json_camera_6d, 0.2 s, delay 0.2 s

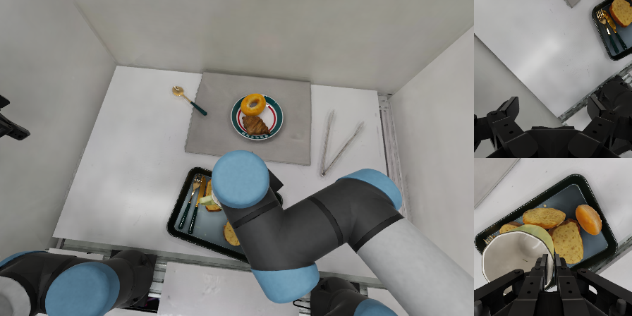R -1 118 557, -2 32 95, 66 71 -23, 8. L -416 -73 406, 0 35 94, 68 69 -26, 85. Camera 765, 0 -34 -94
{"right": {"position": [-0.001, 0.118, 0.557], "rotation": [0.752, -0.620, 0.225, 0.659, 0.715, -0.233], "gripper": 0.008}, "left": {"position": [-0.416, -0.073, 0.406], "rotation": [0.737, -0.633, 0.236, 0.676, 0.689, -0.261], "gripper": 0.085}}

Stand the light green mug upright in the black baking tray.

{"right": {"position": [-0.065, 0.191, 0.557], "rotation": [0.849, -0.496, 0.184, 0.529, 0.808, -0.260], "gripper": 0.000}, "left": {"position": [-0.416, -0.073, 0.406], "rotation": [0.737, -0.633, 0.236, 0.676, 0.689, -0.261], "gripper": 0.085}}
